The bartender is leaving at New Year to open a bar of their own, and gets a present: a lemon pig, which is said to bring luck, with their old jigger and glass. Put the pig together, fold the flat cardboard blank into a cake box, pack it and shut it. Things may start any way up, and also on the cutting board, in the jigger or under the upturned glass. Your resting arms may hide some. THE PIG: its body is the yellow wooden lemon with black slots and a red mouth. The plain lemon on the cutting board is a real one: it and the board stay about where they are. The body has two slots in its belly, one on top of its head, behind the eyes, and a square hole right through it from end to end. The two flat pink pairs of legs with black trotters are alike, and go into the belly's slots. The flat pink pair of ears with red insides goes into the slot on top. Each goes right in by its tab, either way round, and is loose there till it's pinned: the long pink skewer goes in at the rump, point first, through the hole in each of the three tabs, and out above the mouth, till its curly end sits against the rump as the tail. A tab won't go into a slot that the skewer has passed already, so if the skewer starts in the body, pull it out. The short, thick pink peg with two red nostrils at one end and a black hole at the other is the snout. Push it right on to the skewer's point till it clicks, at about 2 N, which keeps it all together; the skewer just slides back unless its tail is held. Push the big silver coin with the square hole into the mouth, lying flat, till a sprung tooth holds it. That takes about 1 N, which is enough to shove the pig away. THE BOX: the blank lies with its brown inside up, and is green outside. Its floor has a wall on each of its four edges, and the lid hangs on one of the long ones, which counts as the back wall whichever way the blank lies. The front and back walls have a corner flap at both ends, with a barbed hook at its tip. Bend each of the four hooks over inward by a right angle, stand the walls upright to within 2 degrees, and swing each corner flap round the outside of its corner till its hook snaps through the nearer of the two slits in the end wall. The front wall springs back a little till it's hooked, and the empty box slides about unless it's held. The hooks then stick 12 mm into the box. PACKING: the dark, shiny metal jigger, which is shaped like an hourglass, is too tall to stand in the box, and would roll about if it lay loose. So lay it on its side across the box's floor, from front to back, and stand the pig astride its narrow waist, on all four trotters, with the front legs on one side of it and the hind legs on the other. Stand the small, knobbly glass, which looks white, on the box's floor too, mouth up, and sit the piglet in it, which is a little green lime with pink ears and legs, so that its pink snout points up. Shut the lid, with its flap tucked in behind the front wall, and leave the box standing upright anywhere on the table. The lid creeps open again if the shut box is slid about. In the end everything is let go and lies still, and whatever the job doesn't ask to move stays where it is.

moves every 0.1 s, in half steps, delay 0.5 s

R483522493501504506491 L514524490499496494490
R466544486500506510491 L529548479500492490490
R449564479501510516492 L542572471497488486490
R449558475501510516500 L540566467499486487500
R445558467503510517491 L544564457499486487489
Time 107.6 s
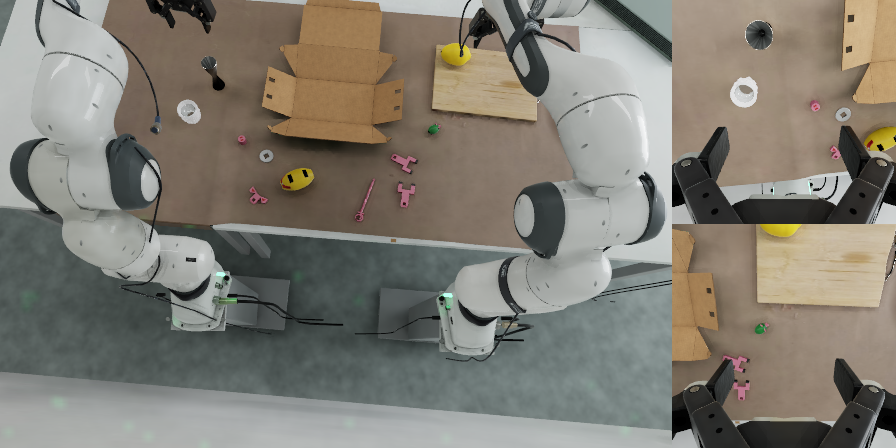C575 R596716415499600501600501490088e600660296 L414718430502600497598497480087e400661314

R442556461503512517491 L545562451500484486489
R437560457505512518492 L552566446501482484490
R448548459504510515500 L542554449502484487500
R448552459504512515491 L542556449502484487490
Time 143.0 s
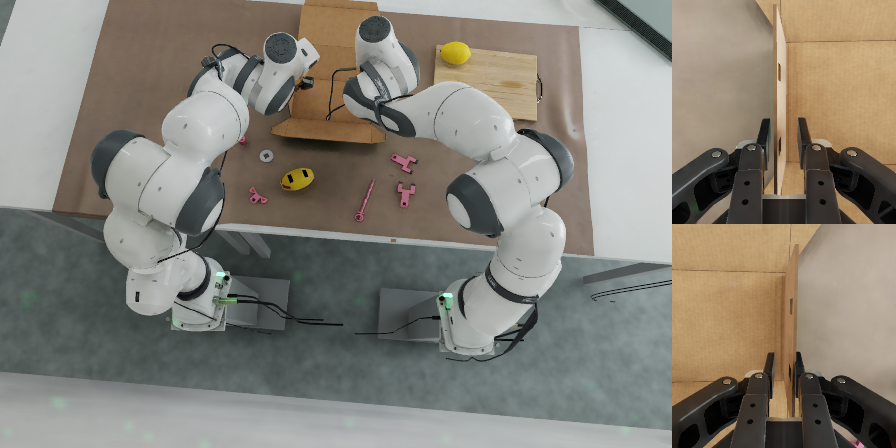C575 R529778423508598516599494491020e575672313 L469777430497594534599507490025e427666312

R499494504 L497496501
R499454502 L497456498
R499416502 L499418497
R501420498 L523400494495512497540
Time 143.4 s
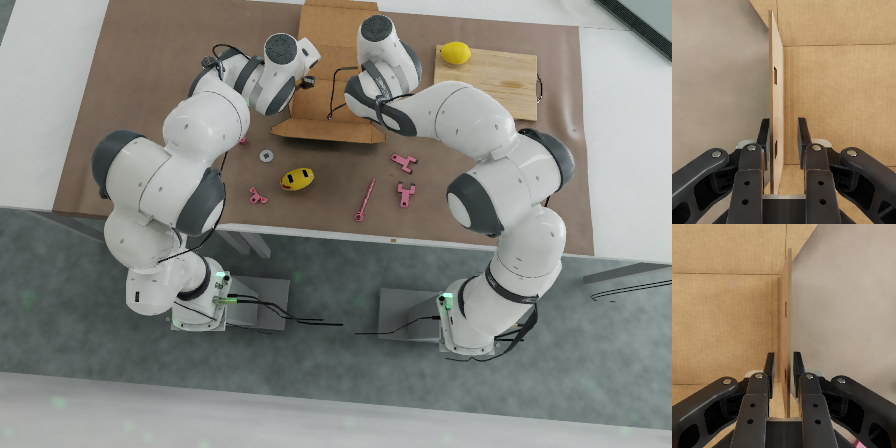C575 R530778424508598516599494491020e575672313 L470777431498594535599506490025e427666312

R505442493 L551400489489526495540
R506474492 L559418487486530495540
R506502519499502509515 L574452490487538501527
R510516546500504522515 L592484490487542501515
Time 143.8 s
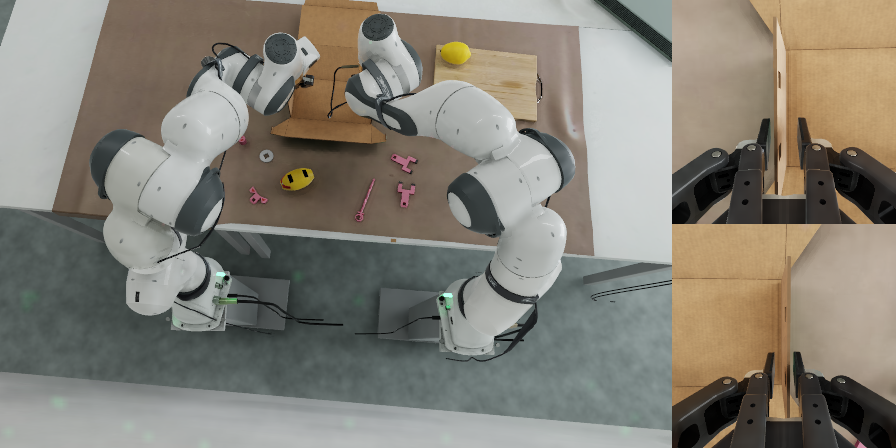C575 R530775425507598517599495490020e576671313 L469775432497593537599508490025e426666312

R509520557500504529514 L589504493489540502500
R511526573501504534500 L574542502491540506500
R505528581500504539500 L559572509492540509500
R495526574501504534500 L546580510492536509500
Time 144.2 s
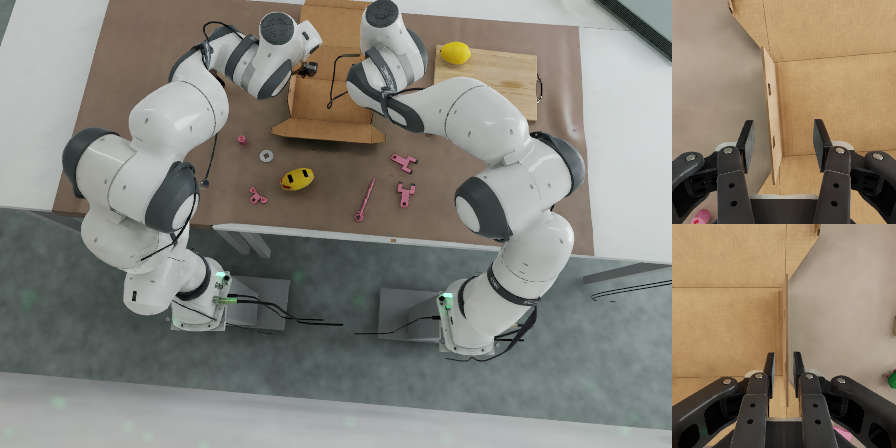C575 R530766425506598518599496489020e578669310 L474762432502594535598505481056e418663312

R491522576501504534500 L535592512494536508500
R487520579502504536500 L530598513494536505500
R485520582504504537500 L528604512493538503500
R489520587503504538500 L525610512493538503500
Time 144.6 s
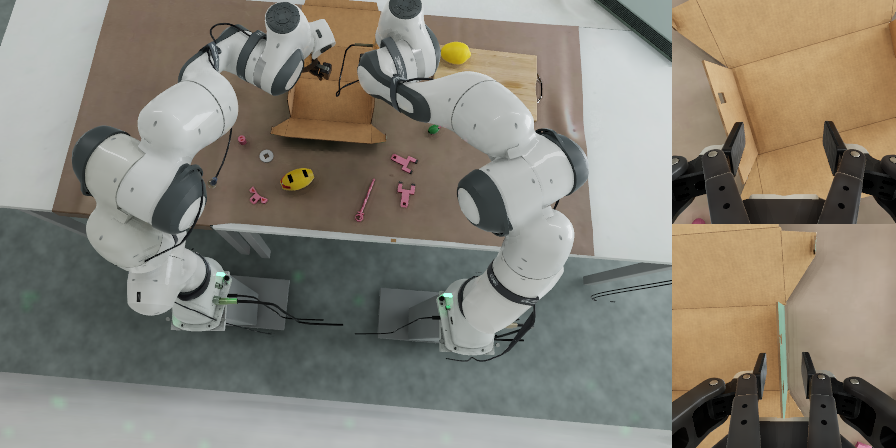C575 R534767433493598520599510486035e580670313 L485761429511595528592501461065e421664313

R491520591503504541500 L524612514493538503500
R491518588503504538500 L524606514494534501500
R491520595503504541500 L523590513496524502500
R491520603506504545500 L520576514497514501500
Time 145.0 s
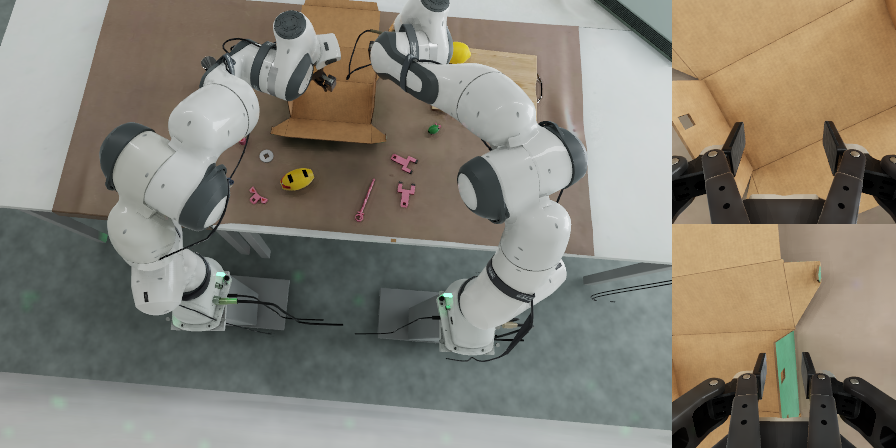C575 R536769443477595522595527483035e582673319 L489773429513596523584502445065e429668316

R486518587505502539500 L519556511498508499500
R490520593506504541500 L519546511
R488520596504504544500 L518540510
R484516581505502539500 L516534508
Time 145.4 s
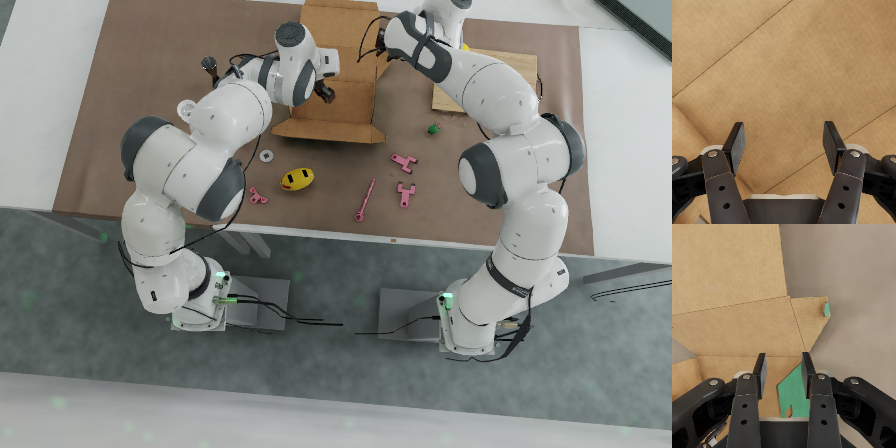C575 R538770454461589524588544480035e585678326 L490786429515597518573501432065e435673321

R487522586504502544500 L515536510
R488524591504504547500 L513538509
R486520578503502541500 L513538509
R489532580507502543500 L513534509
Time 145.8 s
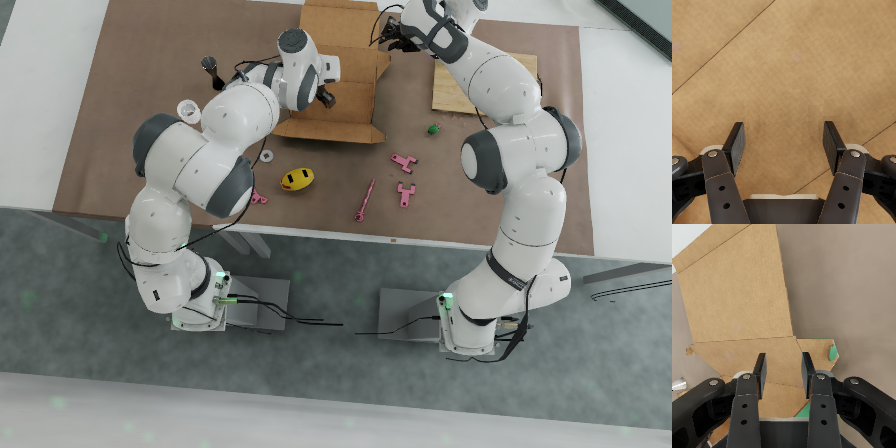C575 R539772465446579529577560478035e589685335 L490792429515597517571501430065e438675323

R486540580507502546500 L514530507
R486538570507502543500 L514528507
R486528553505500532500 L514526507
R485512536505500521500 L512524508
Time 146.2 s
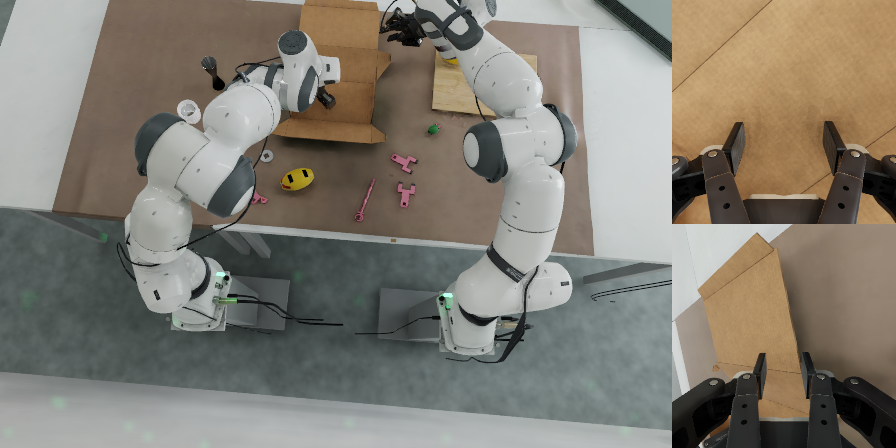C575 R541775476434568532564573476035e593694343 L491794430516597517571501429065e438676324

R481496521504498515500 L509518508
R478488511505498511500 L505508506
R478490507503496509500 L502506501
R482494505503496509500 L498506496
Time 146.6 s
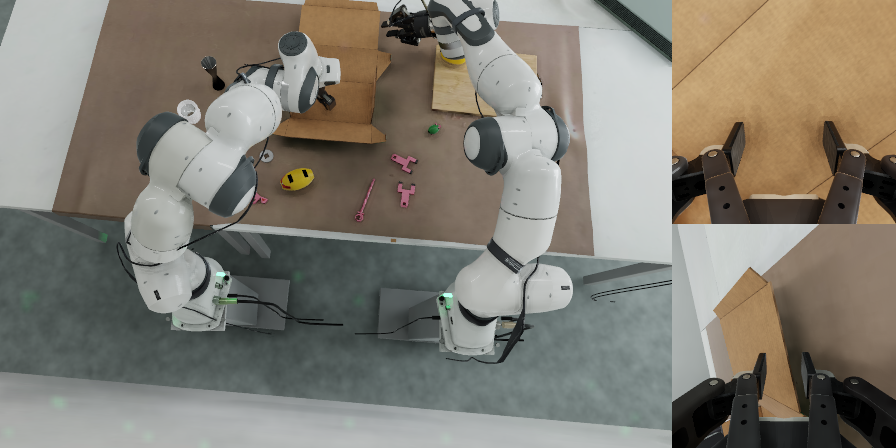C575 R541780485425556535550583476035e597706349 L491795430516597517570500429065e439677324

R485500504502498508500 L497506493
R492506504 L496506492
R484514509 L496506492
R474520514 L496506492
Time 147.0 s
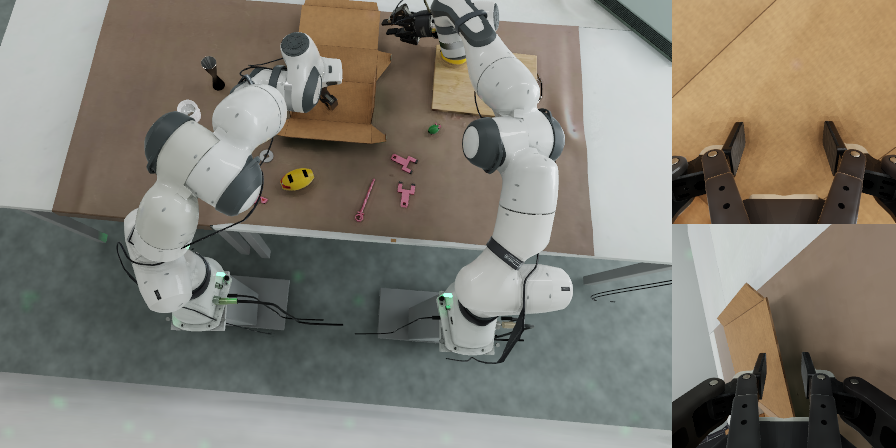C575 R541781488423552536547585476035e598711352 L493797431517597517570500428066e441679325

R467520516 L496504492
R464520517 L496504492
R467518516 L496504492
R477512513 L496504492
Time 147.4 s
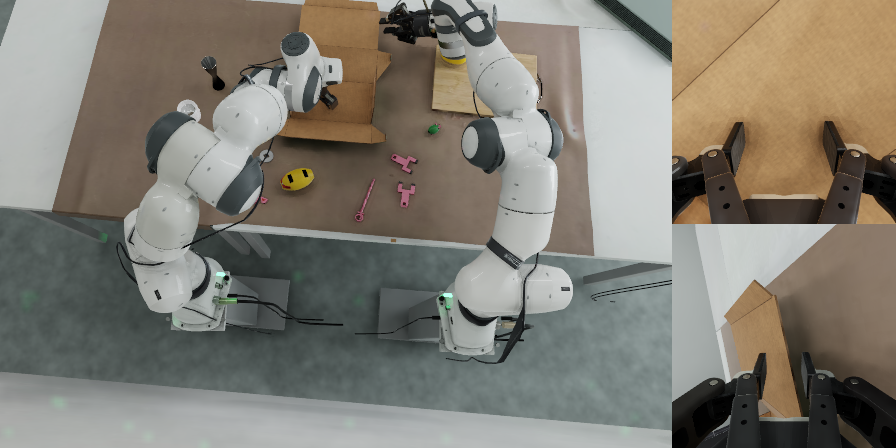C575 R539781488421549536544587477035e598712352 L493797431517597517570500428066e441679325

R484510513 L496504492
R487508513 L496504492
R485510511496502495500 L496504492
R483512510496502495500 L496504492
